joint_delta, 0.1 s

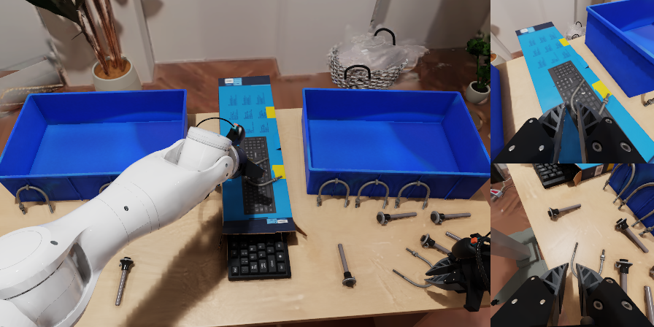R joints -83 -21 70 -81 18 10 65, 384 -374 49, 21 48 -85, 91 -40 0, 15. L joints 25 -77 -10 -52 -81 37 16, 650 -1 79, 58 -28 -76, -43 -90 -1, 14. Camera 81 -5 796, 62 0 -78, 0 -100 0

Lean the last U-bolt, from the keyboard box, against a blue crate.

R509480488515484494495499 L504479510540512483479499
